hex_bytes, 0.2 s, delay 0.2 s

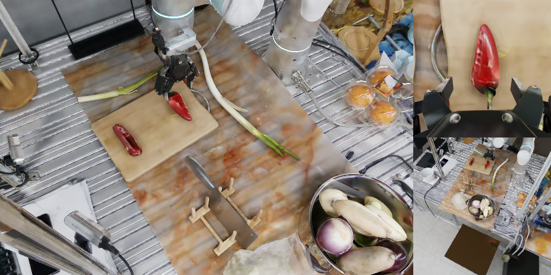R -67 914 622, -1 99 -14, -81 -9 -58, 80. Camera 990, 2 89 45, 100 -2 0

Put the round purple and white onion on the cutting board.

8017EB7898077FD7FB000
